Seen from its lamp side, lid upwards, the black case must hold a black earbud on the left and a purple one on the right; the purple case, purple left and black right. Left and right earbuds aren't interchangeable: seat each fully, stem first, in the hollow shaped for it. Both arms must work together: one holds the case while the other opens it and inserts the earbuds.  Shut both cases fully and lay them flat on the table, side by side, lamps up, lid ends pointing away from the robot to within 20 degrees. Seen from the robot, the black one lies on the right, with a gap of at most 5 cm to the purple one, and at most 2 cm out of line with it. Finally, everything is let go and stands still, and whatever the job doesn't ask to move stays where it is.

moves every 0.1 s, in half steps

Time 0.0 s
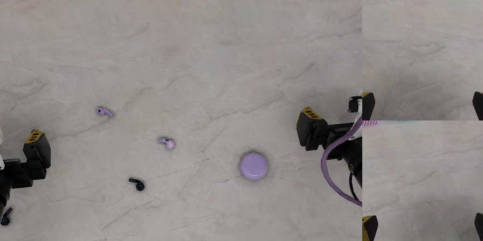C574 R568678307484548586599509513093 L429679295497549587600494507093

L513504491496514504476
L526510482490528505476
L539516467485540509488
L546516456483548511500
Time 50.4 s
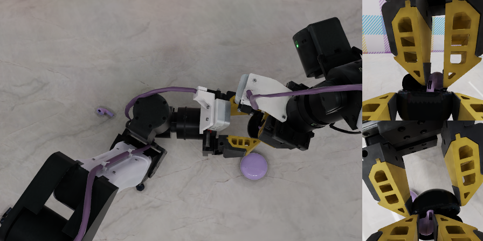C574 R537670295461592502531511595015 L535674296599493491490498400049

hold
R502500498
R502500496
R504500496
R502500496
R502498498
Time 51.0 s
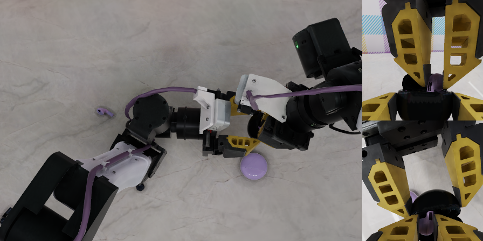C574 R537670295461592502530511595015 L535674296599493491490498400049

R502498496
R502498498
hold
hold
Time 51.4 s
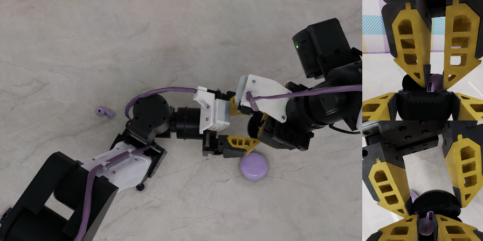C574 R537670295461592502529510595015 L535674295599493491490498400049

R502498498
hold
R502498496500500500514
R500498496498500500510
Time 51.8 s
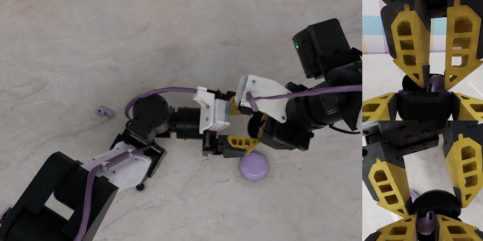C574 R537670294461592502529510595021 L535674295599493491490498400049

R500498498500500500507
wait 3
R502496500
R504496500
R506492500
R510488501
R514482499
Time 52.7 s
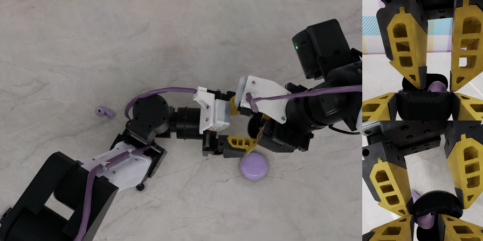C574 R537670294461592501528511595024 L535674295599493490490498401049

R520474500
R522466502
R521460508504500500500
R514450527517506507500
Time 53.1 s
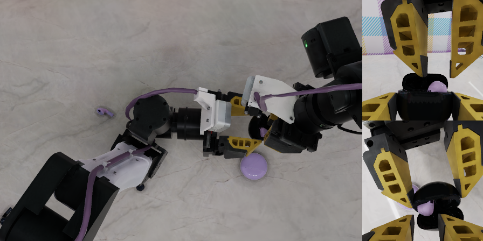C574 R540668293461592501529512595024 L536674295599493490490499401049

R504440545531512513500
R487436533541516519500 L474492518496500502490
R473442516544520524500 L453482534494504503490
R469456508538520523500 L449478538494506503490
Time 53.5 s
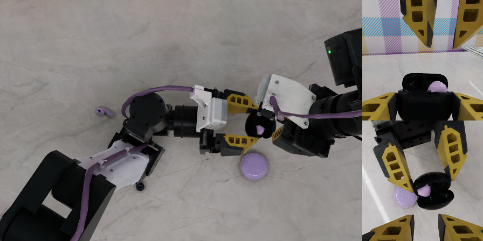C574 R542662293458590513534502594024 L534674296599493490490499401049

R448464500536518527511 L444470546494504502490
R428470494536516529511 L451470540492504503490
R419476481536514531506 L455470536490504503490
R436470501532514529500 L470476524490504503490
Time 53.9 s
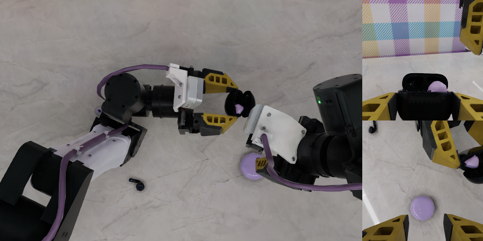C574 R534663283451583525539495592035 L525669305599492491491502400049

R430468516532512531500 L468474527490504503490
R418472521531512533500 L463474531490504503490
R403482508531508535500 L457468541490502503490
R417474513528506530500 L463478533488502503490
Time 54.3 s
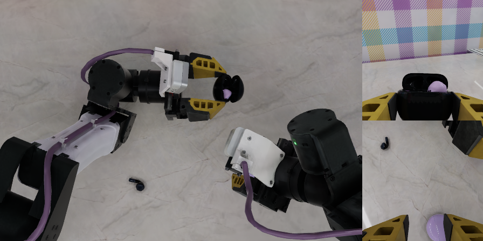C574 R524666278445577531540492591035 L519665311599491491491505400049

R418468525529508535500 L478492518486502505490
R409466531529508537500 L494502503484504505490
R396478520529504539500 L500508498484504505490
R412476521523504534500 L502506498484504505490
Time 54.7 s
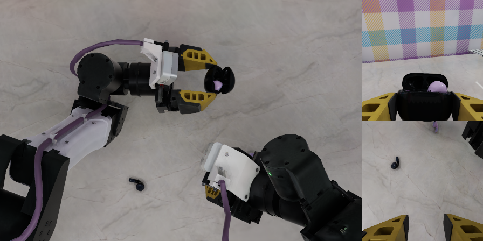C574 R515667276438570536540489591035 L516663313599491492492505400049

R413484527519506534500 L502506498486504505490
R409488529519504536500 L502506498488502505490
R396498522517502538500 L502502500492502503490
R416492519515502533500
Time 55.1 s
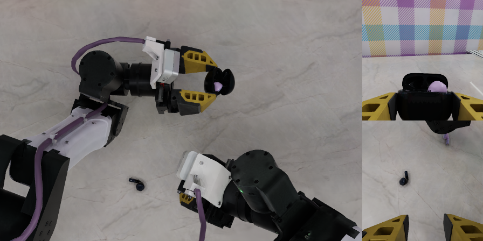C574 R503674275431563536539491591035 L516665312599492491491498400049

R420492520513502533500 L502494500
R422498522513502533500 L502492500
R418514515509498531500 L502492500
R431510510508498527500 L500492498
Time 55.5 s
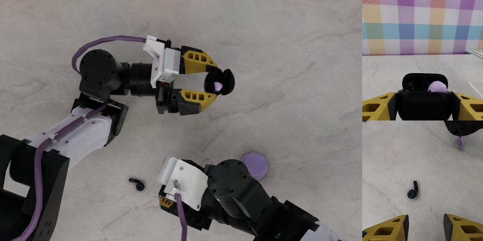C574 R495681274428560534538494592035 L516665313599493491491496401049

R441500513508500529500 L500492498
R445492516510500529500 L500492498
R449496514508500527500 L500494498
R453496510508500525500 L500494498
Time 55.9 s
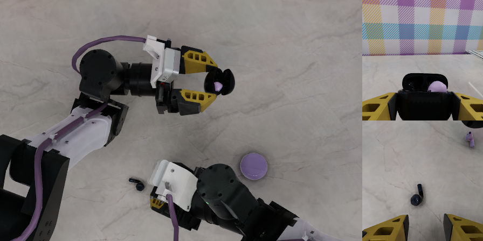C574 R491687274425557534539496592035 L516665313599493491491496401049

R457488509508498525500 L500494498
R459482509508498525500 L500494498
R465482509506498523500 L500494498
R467486507506498521500 L500494498
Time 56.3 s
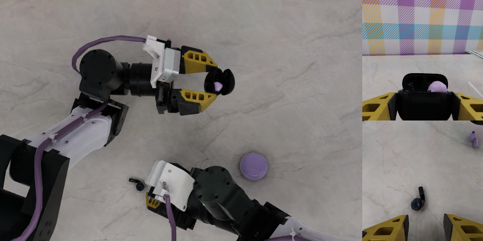C574 R489689275424555534539496592035 L516665313599493491491496401049

R468490503504498520500 L500494498
R468492503505498518500 L500494498
R470488502505498518500 L500494498
R472482504505498518500
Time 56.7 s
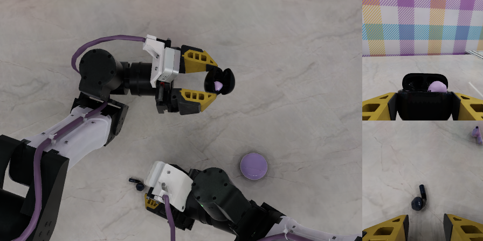C574 R489691275424555534539497592035 L516665313599493491491497400049

R472478504506498519500
R474478504505498516500
R474478502505496516500
R476480502505496516500
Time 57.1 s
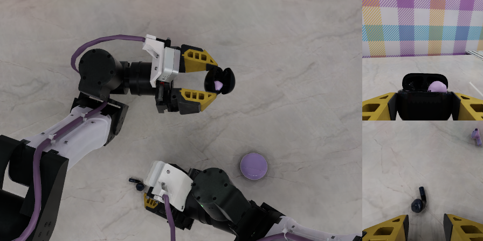C574 R488691275423554534539497592035 L516664313599492491491498400049

R476480502505496516500
R476478502505498514500 L500504500
R480476504505498512500
R483476507507498511500
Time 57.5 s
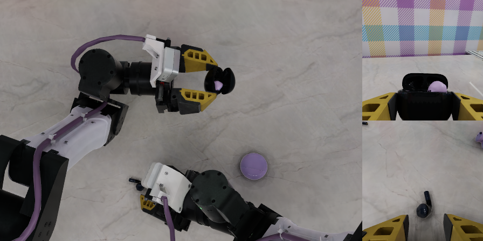C574 R486690274421551534538499592035 L516664313599492491491498400049

R489482509505500508500
R493488507503500506500
R496492506
R498496504
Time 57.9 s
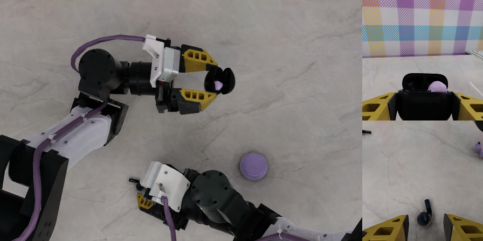C574 R485689275419548534538499593035 L516664313599492491491498400049

R500498504
R500500504
R500500504
hold
R500498504
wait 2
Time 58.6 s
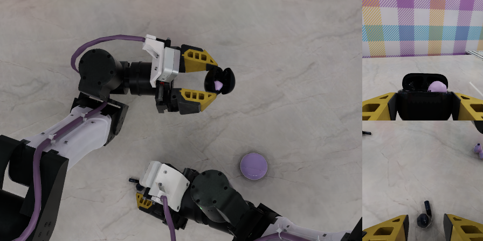C574 R485688275419547534538498593035 L516664313599492491490498400049

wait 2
R496508502500500498494
R492514501500500498494
R490518503
R490518503
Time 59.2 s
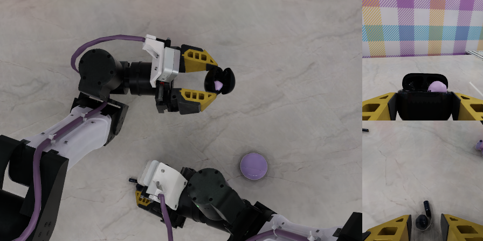C574 R484691275419548534538499593029 L516664313599492491490498400049

R492510501
R492508501
R492508499
R494510498
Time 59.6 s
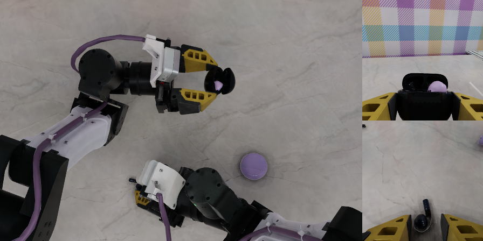C574 R483693276419549533538499593029 L516664313599492491490498400049

R494506498
R494500498
R496496498
R496496500
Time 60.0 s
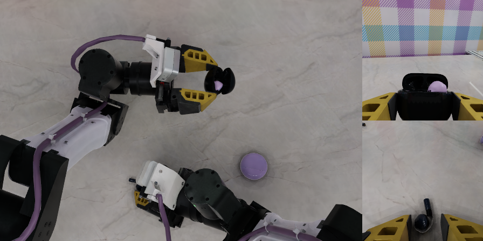C574 R483694276419548533538499593029 L516664313599492491490498400049

R496498498
hold
hold
hold
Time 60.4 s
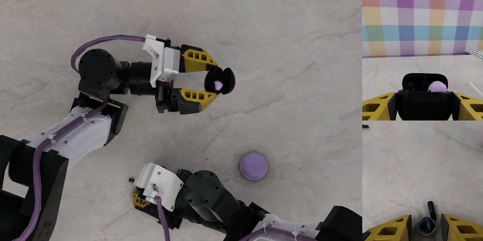C574 R482693275418548533537499593029 L516664313599492491490498400049

R504502502
R504502502
R504502502
R504504500
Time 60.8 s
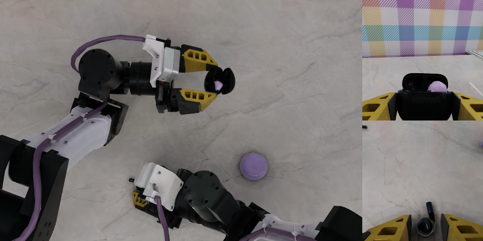C574 R482693275419547534538498593029 L516664313599492491490498400049

hold
R504504498
R506504497
R506502497
R506504497
R506504497
R506504497
R506504497
R506504497
R506504497
R504502498
hold
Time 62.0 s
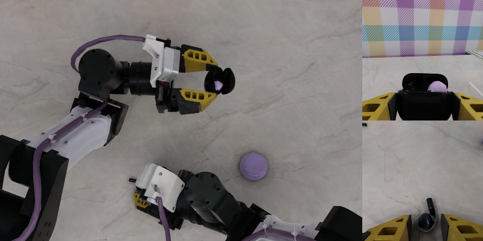C574 R483694275419548534538498593029 L516664313599492491490498400049

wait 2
R500498500500500500491
R500498500500500500491
R500498500500500500483
R500498500500500500485
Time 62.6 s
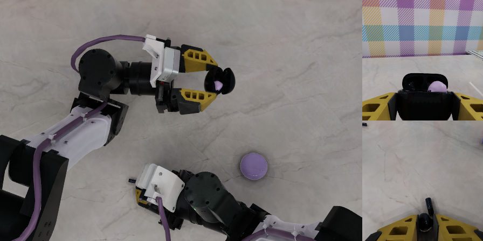C574 R483694275419548534538498593015 L516664313599492491490498400049

R500498500500500500488
R500498500500500500493
R500498500500500500493
R507502491492498495493
